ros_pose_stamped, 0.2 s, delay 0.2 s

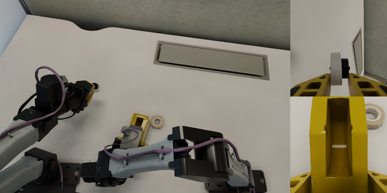R 106 35 35, 70 -17 -69, -23 -97 1, 57. L 271 193 113, 72 -44 -54, 46 -27 84, 20. Camera -113 -14 792, 47 2 -88, 4 -100 0
right_pose: {position: {x: 0.1063, y: 0.0353, z: 0.0350}, orientation: {x: 0.914, y: -0.108, z: 0.388, w: 0.048}}
right_gripper: {position: 0.0574}
left_pose: {position: {x: 0.2711, y: 0.1934, z: 0.1126}, orientation: {x: 0.764, y: 0.430, z: 0.232, w: 0.422}}
left_gripper: {position: 0.0196}

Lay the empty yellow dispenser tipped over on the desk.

right_pose: {position: {x: 0.1036, y: 0.0372, z: 0.0994}, orientation: {x: 0.961, y: -0.147, z: 0.232, w: 0.014}}
right_gripper: {position: 0.0160}
left_pose: {position: {x: 0.2711, y: 0.1934, z: 0.1126}, orientation: {x: 0.763, y: 0.430, z: 0.233, w: 0.422}}
left_gripper: {position: 0.0160}
